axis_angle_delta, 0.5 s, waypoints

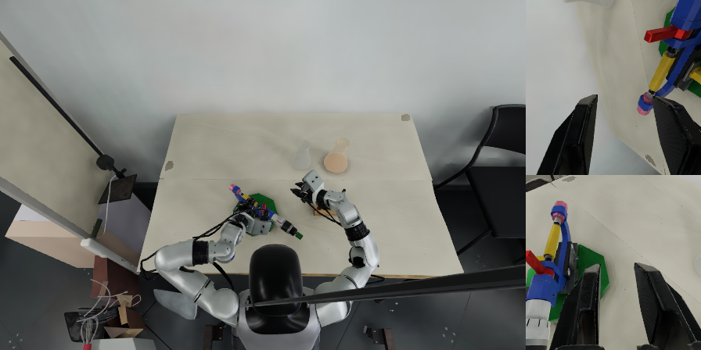R 385 -86 198, 59 69 -41, 74 -67 -6, 24. L 314 68 220, 78 -26 -57, -50 29 -82, 40. Camera -96 17 1053, 53 1 -85, -3 -100 -3

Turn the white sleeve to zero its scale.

right position: 0.2 0.0 0.4; rotation: -0.30 -0.95 0.08 0.9; gripper: 2.4
left position: -3.2 -6.5 -10.7; rotation: -0.49 -0.83 -0.27 20.2; gripper: 4.1
